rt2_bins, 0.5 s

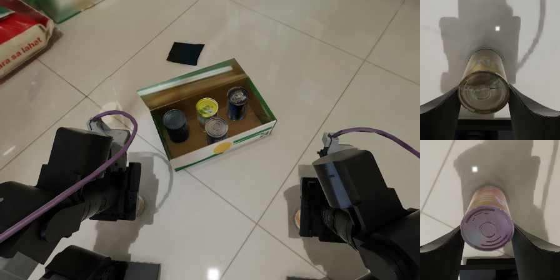R 143 -177 69, 42 -1 -91, 1 -100 1, 53. L 146 210 71, 41 1 -91, 1 -100 -1, 53. Camera 50 4 577, 44 7 -90, 8 -100 -4

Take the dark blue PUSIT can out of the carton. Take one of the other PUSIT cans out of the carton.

0 129 128 128 128 128 128 34 128 128 128 129 129 127 35
